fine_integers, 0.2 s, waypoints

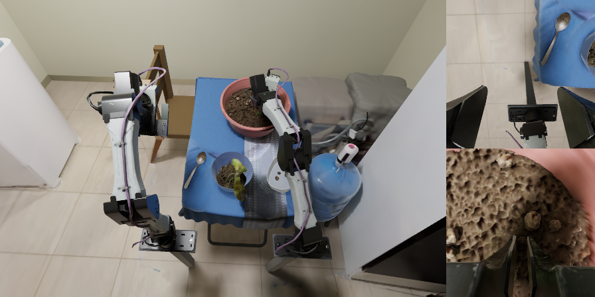R 602 -130 105, 69 -31 -65, -38 -92 4, 13. L 279 291 317, 48 -2 -88, -3 -100 1, 87. Camera -176 32 988, 52 3 -86, 4 -100 0
60159,-13033,10478,26391,-5057,12042,1293,27925,29106,31720,30297,-386,7763,8700

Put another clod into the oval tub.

56578,-14277,15618,26319,-5664,11763,0,27904,29092,31733,30290,-381,7763,8700
